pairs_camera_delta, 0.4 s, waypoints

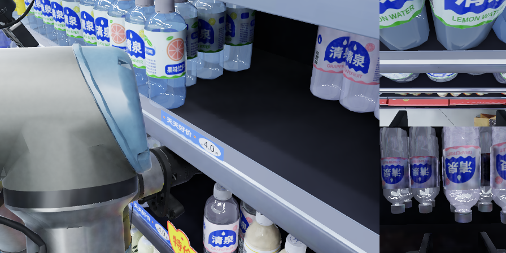R 78 39 805, 81 -21 55, -59 -38 71, 48. L -348 -158 920, 36 64 67, 62 38 -69, 88. Camera 595, 0 -88 -47

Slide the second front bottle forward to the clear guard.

R: position x=+41 y=-21 z=+42 rotation rx=+0.1 ry=+2.1 rz=+1.2
